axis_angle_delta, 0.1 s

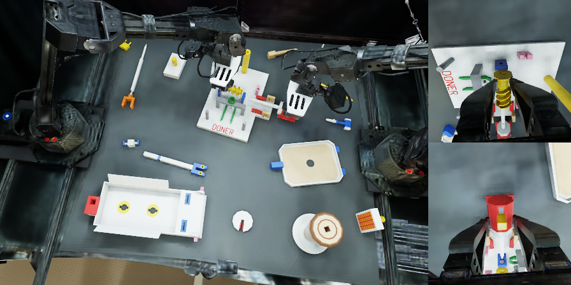R 130 -164 44, 0 1 -100, -97 23 0, 36. L 176 22 67, 0 6 -100, 97 -24 -1, 17. Camera -305 21 802, 38 2 -93, 9 -100 1

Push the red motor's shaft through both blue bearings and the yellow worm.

right gripper: 0.0
left position: -0.2 -0.2 0.1; rotation: -0.99 -0.05 0.16 0.3; gripper: 0.0
